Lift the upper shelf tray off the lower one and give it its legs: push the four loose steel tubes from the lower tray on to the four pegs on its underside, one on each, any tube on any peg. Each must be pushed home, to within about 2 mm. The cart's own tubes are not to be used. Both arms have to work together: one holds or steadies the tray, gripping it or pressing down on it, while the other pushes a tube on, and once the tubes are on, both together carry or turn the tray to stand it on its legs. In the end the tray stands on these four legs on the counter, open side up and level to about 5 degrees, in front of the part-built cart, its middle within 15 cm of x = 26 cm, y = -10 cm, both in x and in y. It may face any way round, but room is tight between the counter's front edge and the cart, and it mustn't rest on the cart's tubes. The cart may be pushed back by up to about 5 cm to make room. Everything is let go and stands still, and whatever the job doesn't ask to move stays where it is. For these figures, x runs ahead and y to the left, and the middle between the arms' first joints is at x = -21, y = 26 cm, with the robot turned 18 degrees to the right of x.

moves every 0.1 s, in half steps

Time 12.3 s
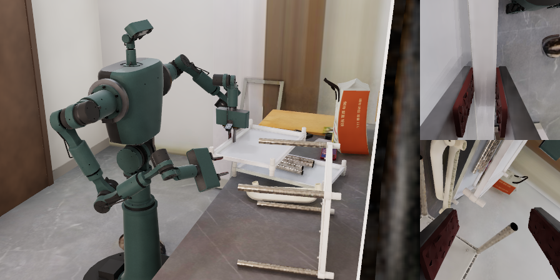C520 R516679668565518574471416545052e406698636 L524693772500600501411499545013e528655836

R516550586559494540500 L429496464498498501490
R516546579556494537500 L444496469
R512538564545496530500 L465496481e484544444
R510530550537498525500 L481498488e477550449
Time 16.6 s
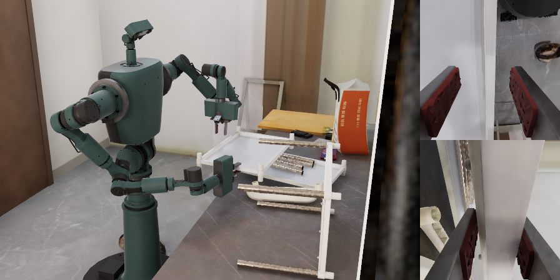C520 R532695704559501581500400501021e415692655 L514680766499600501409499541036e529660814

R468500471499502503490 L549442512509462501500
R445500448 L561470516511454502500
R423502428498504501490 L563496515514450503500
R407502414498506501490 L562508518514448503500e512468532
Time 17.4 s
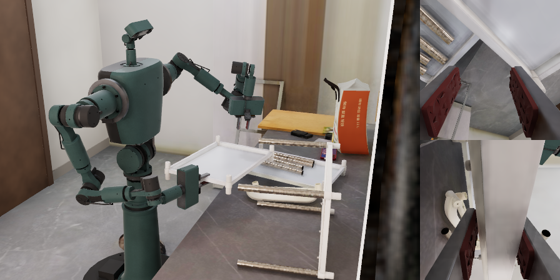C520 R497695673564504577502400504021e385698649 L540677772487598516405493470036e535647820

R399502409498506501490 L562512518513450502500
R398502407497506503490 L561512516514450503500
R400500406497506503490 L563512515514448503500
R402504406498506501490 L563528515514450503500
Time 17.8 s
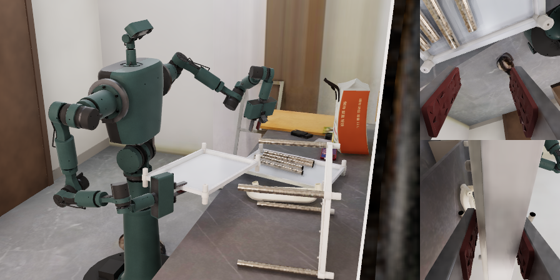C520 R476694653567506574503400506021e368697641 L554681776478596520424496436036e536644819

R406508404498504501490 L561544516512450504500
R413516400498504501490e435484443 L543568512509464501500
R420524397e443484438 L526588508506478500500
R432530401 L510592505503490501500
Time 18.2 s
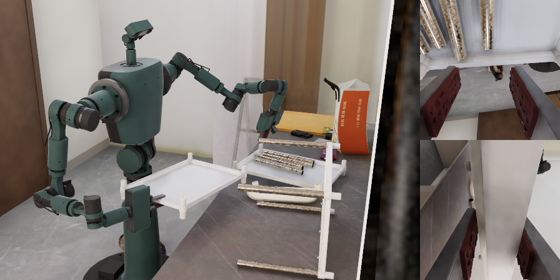C520 R458698632569507572503400506021e355694630 L562696778473594519441499419036e536646817

R443532406 L503586501
R458526424 L498570501
R467520439 L498556501
R479514459 L499536503
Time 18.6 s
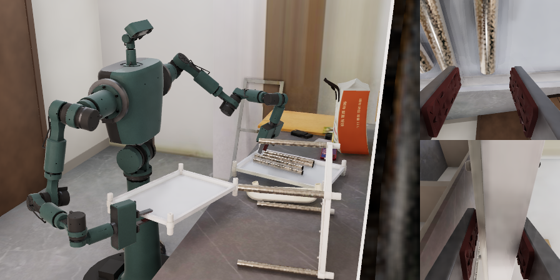C520 R450703617569507572504400506021e353692621 L563709778473594519441499419036e533652818

R487510477 L499522503
R494504489 L498510501
hold
hold
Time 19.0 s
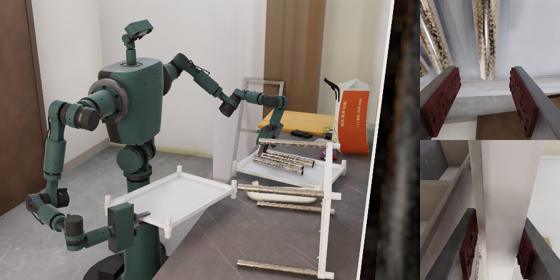C520 R449704615569507572504400506021e353692620 L562711778473594519441499419036e533653818

hold
R494504506503504508490 L500510500
R488506515507506514490 L500520500
R478510527517510524490 L498536501
R471512536524516530490 L497548499
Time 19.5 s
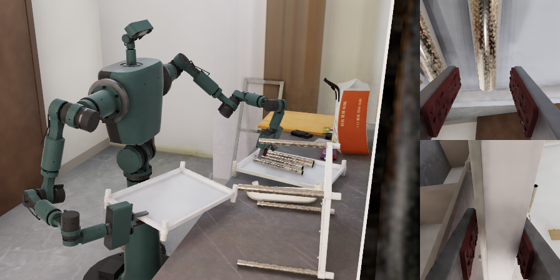C520 R446705619573510568517402497021e347689626 L562716778473594519441499419036e532654817

R473502542527518535490 L498546501
R475490543531518538490 L498538501
R481480537529516534490 L500526500
R484474533529516532490 L500518500
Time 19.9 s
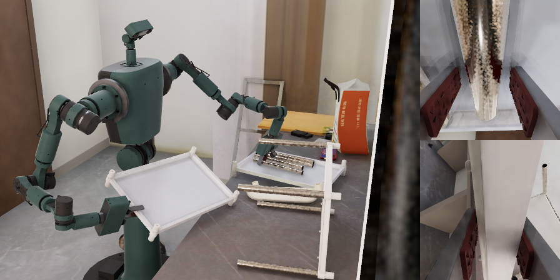C520 R441703627578515561540413471021e337682637 L562723778473594519441499419036e531657817

R488478526522512526490 L500508500500498500464
R490484520518510519490 L500502500501498502464
R494492513510506511490 L500500500500500500478
R496496508506504506490 L499500498502500499480
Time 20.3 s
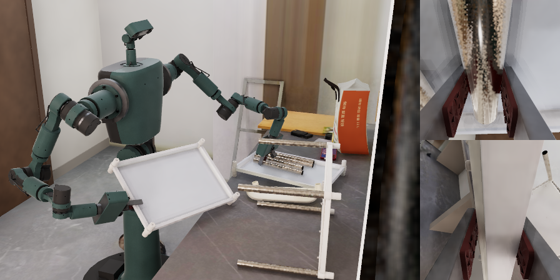C520 R439700630580518558547422459021e332677641 L563724778472594519441499419021e531657816

Re490490497 L498502501500500500480
Re492494495 L500500500500500500480
hold
hold
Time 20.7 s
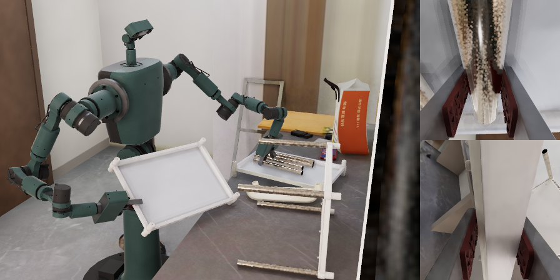C520 R439699631580518557548423458021e331675641 L562724778472594519441499419021e531657816

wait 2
R499496504506504506490 L498482501
R497494510513506512490 L498462501
R493488517523512522490 L495428493497500499490
R493482522532516529490 L493400486495502498490
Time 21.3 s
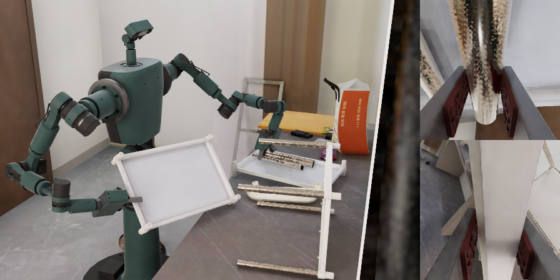C520 R439697633582520554553436444021e328672645 L561713776473594519441499419021e532655817

R492484524539518531490 L471410449483508489490
R492488524541520532490 L449428417472512480490
R488494526543520531490 L436450404465516481490
R487500528544520529490 L433464397465518479490e473550484
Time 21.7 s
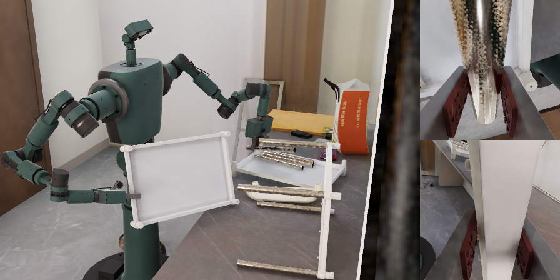C520 R437695638584523549554471421021e323663652 L551699760487599500433491426021e530658818

R483504536546520528490 L430470394465516479490e471554474
R481506541546520526490e481442541 L429470392463516479490
R477504542547520525490e483438542 L430470394464516477490
R476500545549520525490 L429470392464516477490
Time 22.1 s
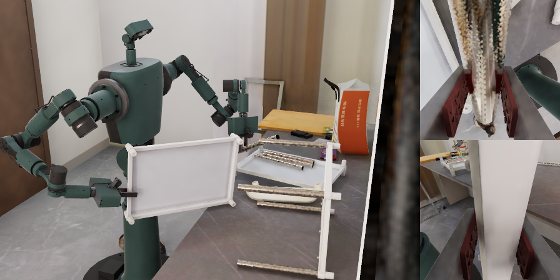C520 R432696647587523544542512410021e320651661 L536692737502597474423485438021e525667812

R475502543549520523490 L433470390465516479490
R472504540550520520490 L436470389465516479490
R472510534551520518490 L444474382467516478490e450550433
R472514529553520517490 L453480377467514480490e439554424
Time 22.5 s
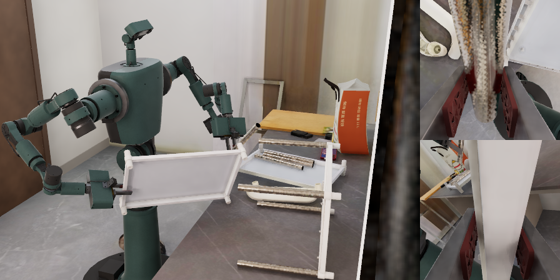C520 R427697655590520539524551418021e320641669 L524686712513586450414484451021e517675801

R474522522552520515490 L464486372471512485490
R474528516552520513490 L476490370474512486490
R472534512553520511490e495500493 L484492368475512484490e436530430
R474540510552518509490e495510487 L487494369476510485490e422534424
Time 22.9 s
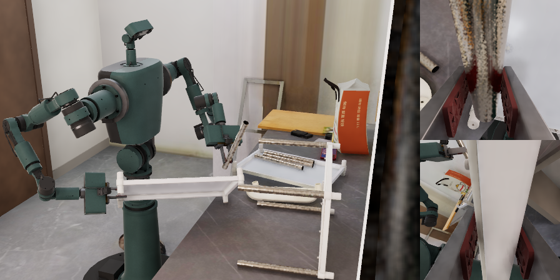C520 R421703658594514532507582443021e321639671 L519684684517572433408486463021e506681787

R472546512553518506490 L484494368474508488490
R471550515553518504490 L487494369476510485490
R473550518549518501490 L486492380478510487490e438508440
R473550520545516501490 L490492389478510487490e426508437
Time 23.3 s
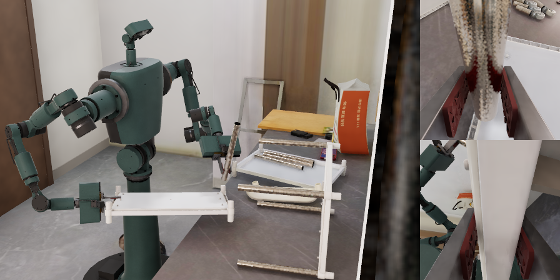C520 R415714662597506523499598480021e322645670 L516683657518558420405491471021e495683775

R480542520536512500490e507532489 L488494409482506492490
R485536516527510499490e507528489 L491496429487504494490
R489524510517506500490 L496494453492504495490
R495514508511504500490 L496498472494504496490e456502473
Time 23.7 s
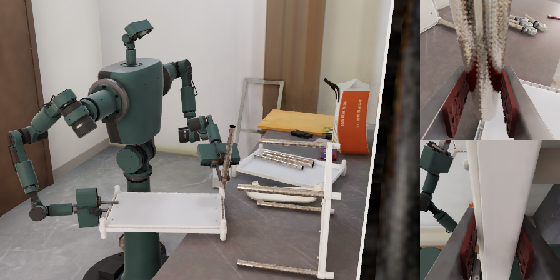C520 R412720665598502518499600499021e324650669 L515683644518550415403493476021e489683769

R498508505 L500498487e459506481
L497500497
hold
hold
L499498479497500499490
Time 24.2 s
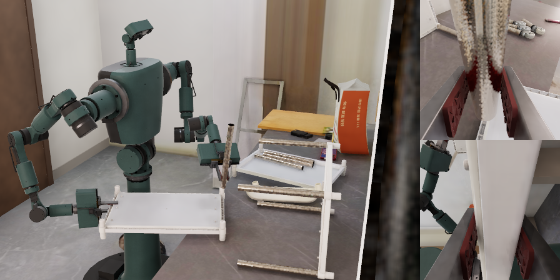C520 R412720666598501517499600500021e324651669 L515682642518549414403493476021e484683765

L498498460494502496490
L494496425487506492490
L493494398483508489490e468466441
L494510396483508489490e463462439
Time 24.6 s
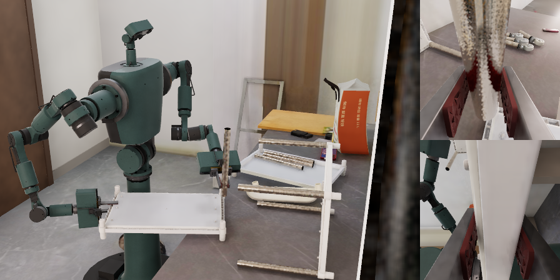C520 R412720666598501517499600500021e324651669 L514682625517539409402497481021e481678758

L491524399482506492490
L494544443490504495490
L498554484
L501544497
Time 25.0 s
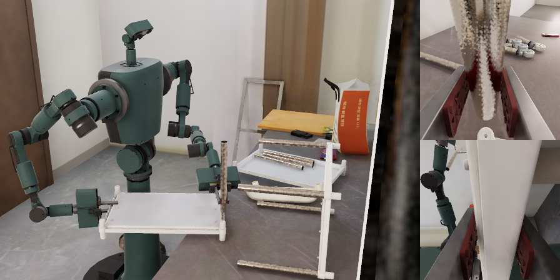C520 R412720666598501517499600500021e324651669 L513692615516533407401499483021e478674753

L502528499
L500510500
hold
hold
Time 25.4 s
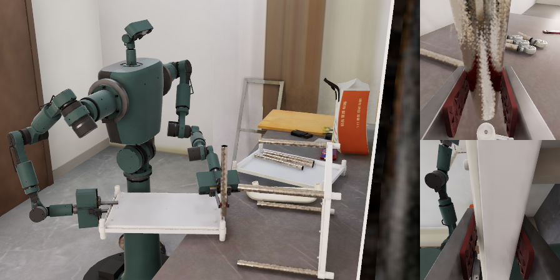C520 R412720666598501517499600500021e324651669 L513695615516533407401499483021e478674753

hold
hold
L499504509500500500506
L498508518
L497512516
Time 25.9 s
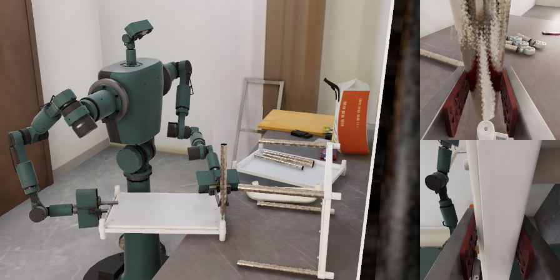C520 R412720666598501517499600500021e324651669 L513695617516533407401499483021e478676754

L497516514
L499516509
L499520503
L500518500
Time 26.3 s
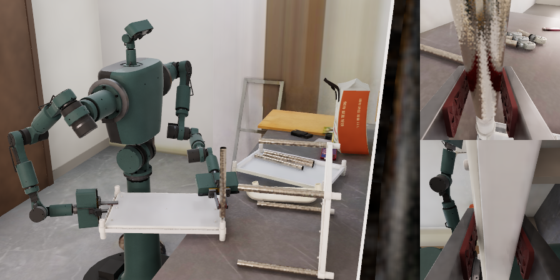C520 R412720666598501517499600500021e324651669 L513698619515533407401499483021e477677756

L500516500
L499516498
L501514497
L501514496
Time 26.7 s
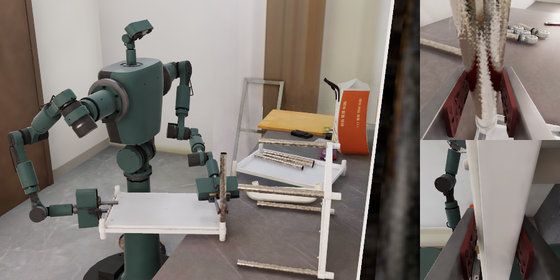C520 R412720666598501517499600500021e324651669 L513703619516533407401499483021e477677756

L502514493
L501520496
L499524498
L500514500
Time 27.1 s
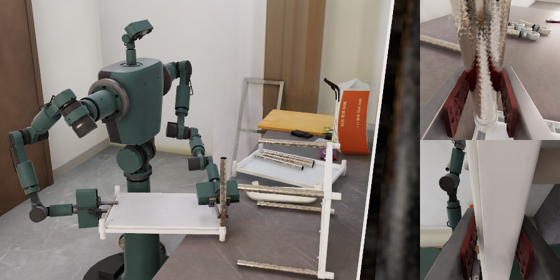C520 R412720666598501517499600500021e324651669 L513707618516533407401499483021e477676755

hold
hold
hold
L500506500
L500512500
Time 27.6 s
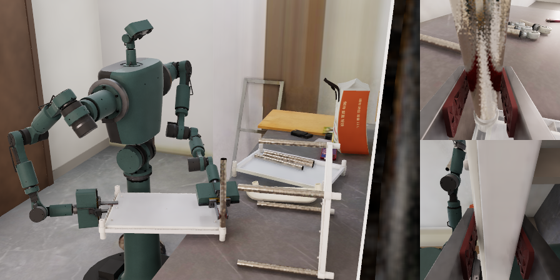C520 R412720665599501517499600500021e324651669 L513707618516533407401499483021e477676754

L500518500
L500520500
L500516500
L500512500
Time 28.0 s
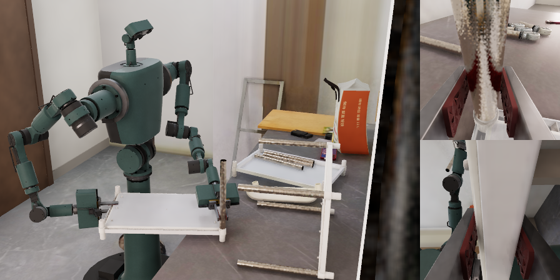C520 R412720665599501517499600500021e324651669 L513708617516531406401499483021e476675753

L500508500
L500504500
L501494502
L501486502
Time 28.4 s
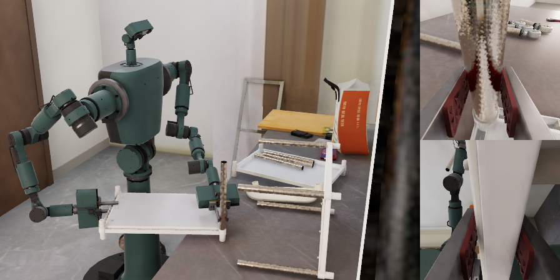C520 R412721665599501517499600500021e324651669 L513709617516533407401499483021e476675753

L501492502
hold
hold
hold
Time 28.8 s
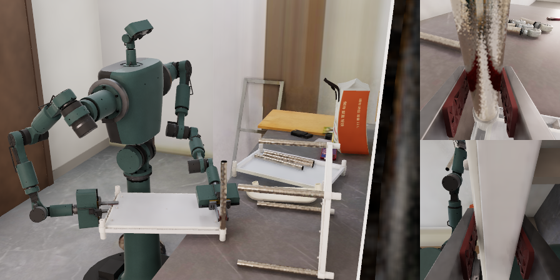C520 R412721666598501517499600500021e324651669 L513709618516533407401499483021e476676754

L498500501500500500527
L500500500500500500527
L500502500500500500515
hold
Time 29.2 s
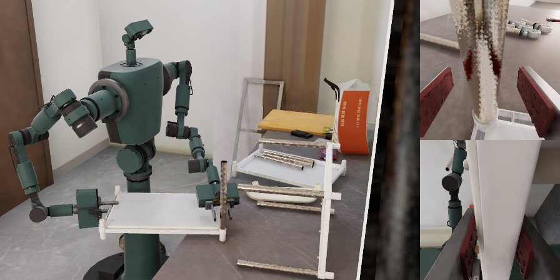C520 R412721665598501517499600500021e324651669 L513709617516533407401499483047e476677755

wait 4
L497492516
L493482534
L489474570503498501500
L487464594505498502500
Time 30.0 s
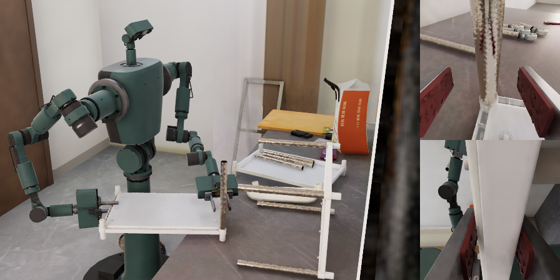C520 R412721665598501517499600500021e324651669 L512702628517533407402499482047e475684764

L493474615513496508500
L503476626520492514500
L511480630525490516500e472530546
L515482631527488516500e469520526
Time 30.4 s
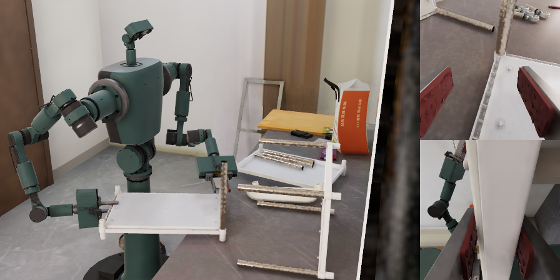C520 R412721665598501517499600500021e324651669 L513697654518549415403493476047e474693777

L515484631528488520488
L517482630528488518488
L519482629528488518500e505500502
L517480630528488518500e507494491
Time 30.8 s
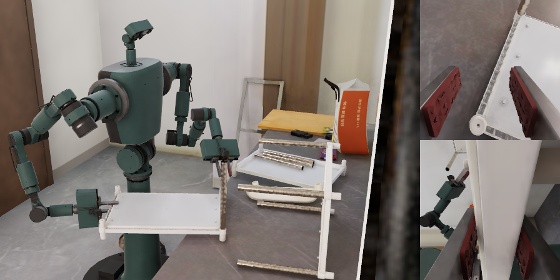C520 R412721665598501517499600500021e324651669 L517695683517568429407487465035e474694780

L518478627528488518500
L518480627530488517500
L527484626530488517500
L535490626530488517500
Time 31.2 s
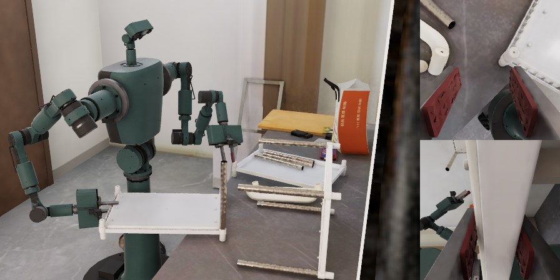C520 R412721665598501517499600500021e324651669 L522692710512584448413484453035e482690778

L545498624530486519500
L552504620530486519500
L559510617530486519500
L565514615530486519500
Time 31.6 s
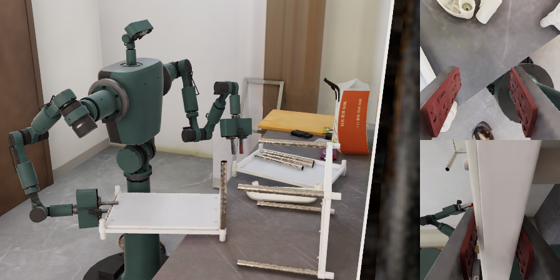C520 R412721665598501517499600500021e324651669 L533693736504595469421483441035e494685779

L565516615530486519500
L565514615532486518500
L566514617532486518500
L566516617532486518500
